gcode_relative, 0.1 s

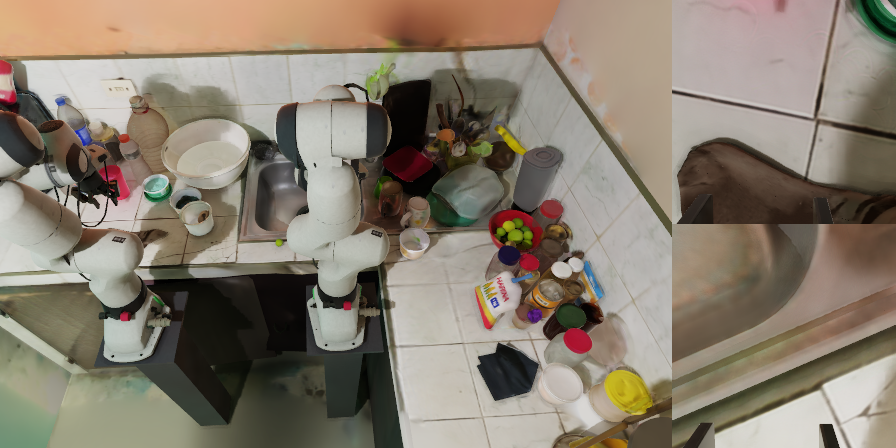R 299 -341 85, -11 -7 -99, -38 -92 11, 56. L 359 463 144, 9 1 -100, 20 -98 0, 54. Camera -599 -267 1189, 62 -3 -78, -5 -100 0

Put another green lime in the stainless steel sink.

T1 G91 G1 X0.2 Y12.6 Z-1.2 A0.8 B0.3 C1.1 S56.4
T2 G91 G1 X2.4 Y12.3 Z-2.4 A0.0 B-0.2 C0.2 S53.8
